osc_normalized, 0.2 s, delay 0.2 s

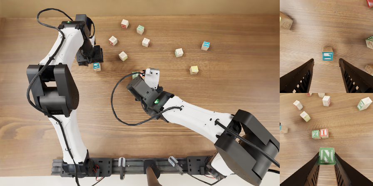R 322 5 81, 62 7 -78, -6 -99 -13, 29. L 454 246 57, 3 0 -100, 15 -99 0, 58. Camera 65 30 786, 31 0 -95, -2 -100 -1

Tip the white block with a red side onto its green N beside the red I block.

[0.045, 0.041, -0.062, -0.038, -0.160, 0.048, 0.58, 0.000, 0.000, 0.000, 0.000, 0.000, 0.000, -0.28]
